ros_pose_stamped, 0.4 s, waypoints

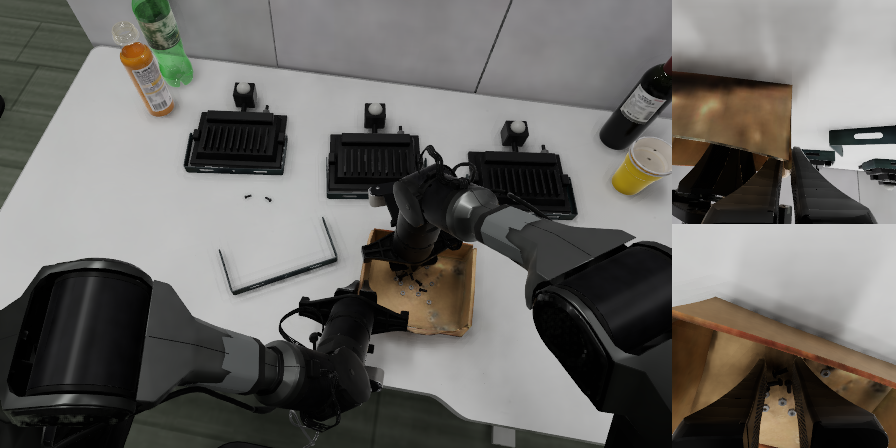R 309 -82 18, 0 -1 -100, 35 -94 1, 19. L 240 -20 51, 73 -4 -68, -2 100 -8, 6. Camera 13 -28 705, 45 9 -89, 19 -98 0
right_pose: {position: {x: 0.3088, y: -0.0821, z: 0.0184}, orientation: {x: 0.984, y: 0.177, z: -0.001, w: 0.004}}
right_gripper: {position: 0.0189}
left_pose: {position: {x: 0.2403, y: -0.0196, z: 0.0505}, orientation: {x: -0.023, y: 0.916, z: -0.034, w: 0.399}}
left_gripper: {position: 0.0061}

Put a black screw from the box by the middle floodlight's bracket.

right_pose: {position: {x: 0.3034, y: -0.0814, z: 0.0180}, orientation: {x: 0.984, y: 0.177, z: 0.004, w: 0.002}}
right_gripper: {position: 0.0185}
left_pose: {position: {x: 0.2403, y: -0.0195, z: 0.0506}, orientation: {x: -0.023, y: 0.916, z: -0.033, w: 0.400}}
left_gripper: {position: 0.0033}
